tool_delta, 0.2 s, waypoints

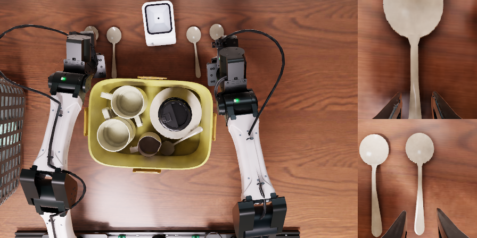R 134 935 106, -4 86 51, 99 -1 10, 26. L -249 1003 112, -2 94 33, 100 1 4, 26. Camera 1018, 1 100 -7, 100 -1 0

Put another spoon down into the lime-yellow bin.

R477500522500496504501 L500500500500500500501
